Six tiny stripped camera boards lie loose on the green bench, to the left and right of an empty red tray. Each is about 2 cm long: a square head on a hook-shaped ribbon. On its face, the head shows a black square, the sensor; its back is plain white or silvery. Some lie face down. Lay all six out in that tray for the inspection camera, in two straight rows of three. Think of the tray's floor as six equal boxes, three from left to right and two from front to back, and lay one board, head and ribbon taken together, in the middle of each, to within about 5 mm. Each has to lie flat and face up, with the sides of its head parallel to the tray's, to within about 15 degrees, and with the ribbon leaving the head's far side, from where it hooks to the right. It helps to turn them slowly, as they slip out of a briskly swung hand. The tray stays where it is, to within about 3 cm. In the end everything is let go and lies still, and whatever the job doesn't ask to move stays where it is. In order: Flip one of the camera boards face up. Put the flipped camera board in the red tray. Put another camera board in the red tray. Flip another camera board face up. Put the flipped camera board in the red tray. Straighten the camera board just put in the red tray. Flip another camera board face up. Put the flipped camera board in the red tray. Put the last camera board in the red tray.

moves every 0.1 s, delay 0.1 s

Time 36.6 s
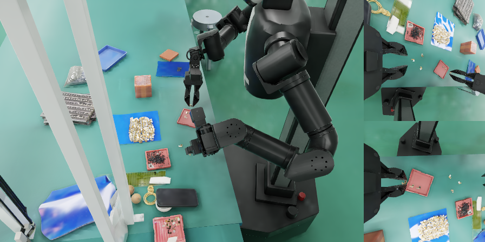C547 R516763519491595470401494511013e577694594 L515752446484585550595500530033e604685387

R514506477492520497490
R510508484495513497490
R504507493498507498490
R501505497e510506492
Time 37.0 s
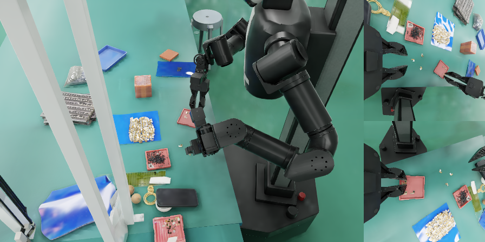C547 R521766512488593465405500532013e584701586 L515752446484585550595500530033e604685387

R499504501e509504495
R501504500
R499502501
R498500501
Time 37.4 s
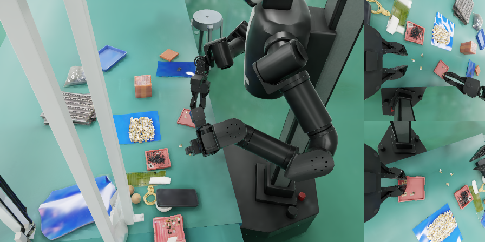C547 R521767512488593465405500532013e586703584 L515752446484585550595500530033e604685387

hold
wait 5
R500500500500500500514
R500500500500500500512
R500500500500500500510
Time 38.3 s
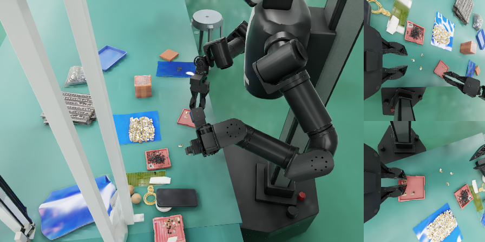C547 R520767513488593465405500532021e586703584 L515752446484585550595500530033e604685387

hold
hold
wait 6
R500492500 L500500502501498501500
R499483501 L500500504502497502500
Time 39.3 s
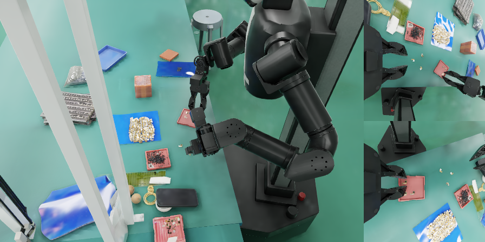C547 R521766513488593465406500533024e586702585 L515752446483585550595500531033e607686389

R496470512 L502500515506491505500
R495462523 L503499523510485509500
R491466544e508483530 L508500533516481511500
R488473558e522481534 L510500538519478512500
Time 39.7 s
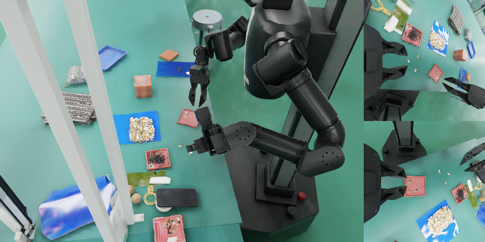C547 R519753521489593464405500531024e586697592 L514751454463574556587508548033e619685400

R489489571 L512510537521479510500
R490496573 L512519536522481509500e526489529
R492501567 L510532525517486506500e504499508
R493501559 L511541519511493503500
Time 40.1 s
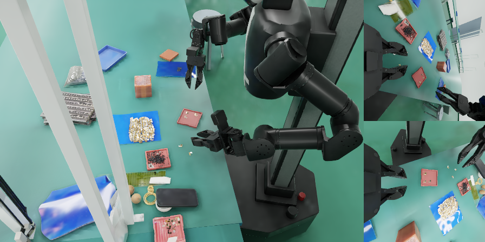C547 R515750547488593464405499531024e595690603 L517756468437549560571503571033e632683415

R497501536 L505534510506497501500
R498501522 L502526505503499499500e485510488
R500501507 L499512501e489504484
R500501504 L501505502
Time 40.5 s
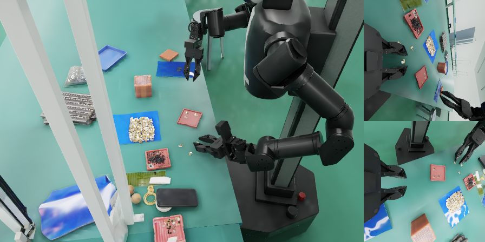C547 R514750557487593465405499532024e599686607 L518767470435546561569500573033e629686414

L500500502
hold
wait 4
L501501500
L501503501
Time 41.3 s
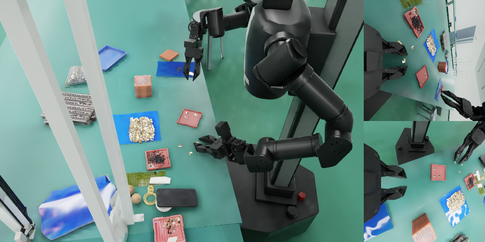C547 R514750558487593465405499532024e599686608 L518767470435545562569499573033e627686411

L502504501499499500500e493498484
L501503500e491497479
L504504502
L502504501
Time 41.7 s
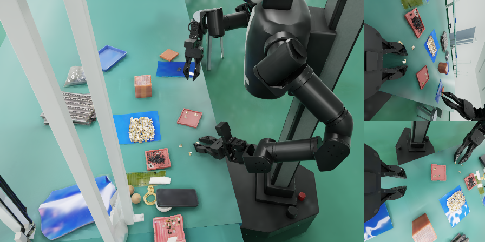C547 R514750558487593465405500532024e599686608 L519768470435546561568500573033e626686407

L500502501
L500501500e493499489
L501502500e492499487
L502503501
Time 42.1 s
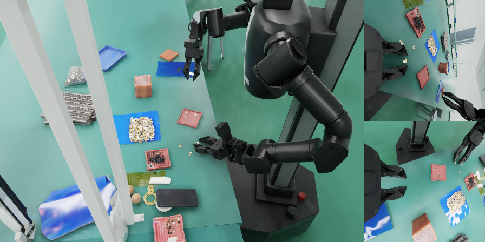C547 R514750558488593465405500532024e599686608 L518769470435546560568500573033e624686405

L501502501
L500503500
L501503500
L501504500
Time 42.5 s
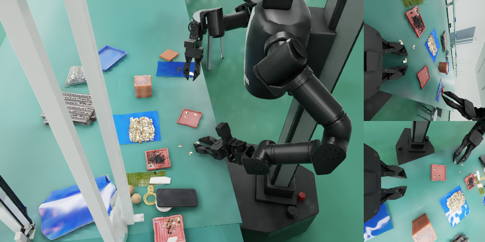C547 R514750558488593465405500532024e599686608 L518769471435545561568500573033e623686404

L500500500
hold
hold
hold
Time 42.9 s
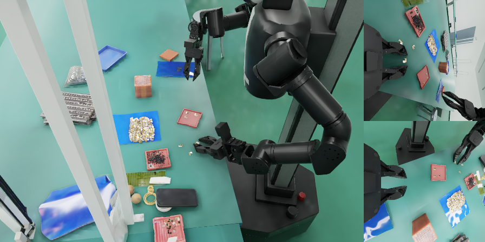C547 R514750558488593465405500532024e599686608 L518769471435546561568500573033e623686404

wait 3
L501500499
L502500498501500501500
L501501498501500501468
L501503499500500500468
L500502500500500500477
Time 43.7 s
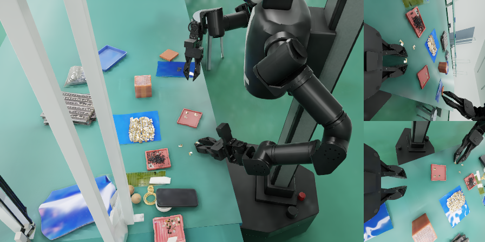C547 R514750558488593465405500532024e599686608 L518769470434545561568500573016e623686404

L501502500500500500486e497500495
L501502500500500499486e497499495
L501502501500500499486
L501502501
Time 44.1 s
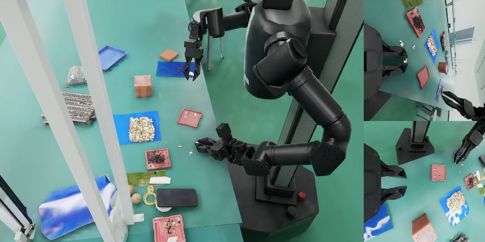C547 R514750558488593465405500532024e599686608 L518769470434544561568500573016e622686403

L501502500
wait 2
L501496500499501500490
L501491500
L500481500495503504490
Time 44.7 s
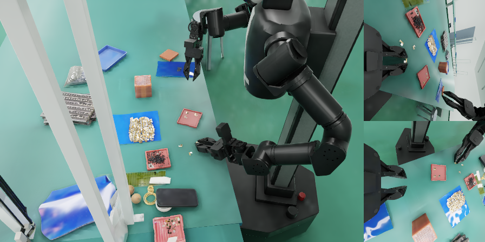C547 R514750558488593465405500532024e599686608 L519768470435546561569500573016e623685402

L498472500490505509490
L498474501482510515490
L498479502475514519490
L499487503472517521490
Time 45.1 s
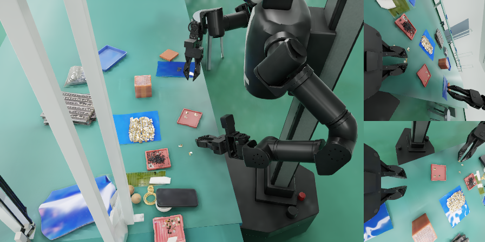C547 R514750558488593465405500532024e599686608 L518761469434549557574532558016e623680397

L500491505472519521490
L500496504471520520490
L500495505470520521490
L500494506470520520490e492499492
